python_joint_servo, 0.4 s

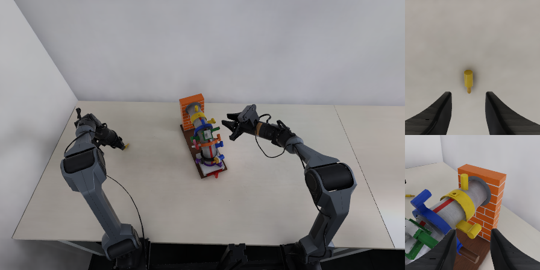R joints 6 108 -69 -75 -43 56, 454 -42 215, 53 79 -29, 83 -56 0, 32. L joints 21 121 -88 -17 55 -110, 425 437 65, 23 -16 -96, 58 81 1, 31. Camera -117 41 929, 57 2 -82, 3 -100 0
right.servo_j([0.107, 1.887, -1.211, -1.315, -0.746, 0.981])
right.gripper.move(0.032)
left.servo_j([0.374, 2.106, -1.539, -0.297, 0.956, -1.915])
left.gripper.move(0.031)

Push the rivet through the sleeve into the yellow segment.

right.gripper.move(0.033)
left.servo_j([0.381, 2.114, -1.541, -0.302, 0.960, -1.924])
